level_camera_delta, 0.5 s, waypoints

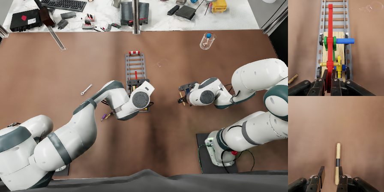R 295 1050 451, -8 93 37, 95 -4 30, 30. L -23 920 415, -5 89 45, 100 1 9, 10. Camera 1117, 1 91 41, 100 -2 0

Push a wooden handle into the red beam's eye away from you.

R515512495505508507501 L500500500500500500490
